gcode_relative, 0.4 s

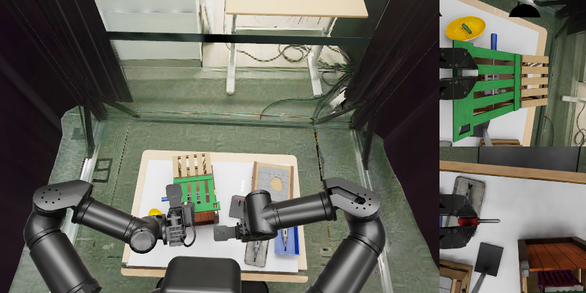R 283 -125 154, 11 5 -99, 99 10 11, 15. L 358 99 242, 46 6 -89, 15 -99 1, 12. Camera 65 -44 1292, 47 2 -88, 4 -100 0

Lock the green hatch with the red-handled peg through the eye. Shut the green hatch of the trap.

T1 G91 G1 X6.8 Y-5.5 Z16.8 A2.2 B-2.2 C0.2 S8.4
T2 G91 G1 X-14.6 Y-2.3 Z-43.2 A0.3 B-2.5 C0.0 S4.8
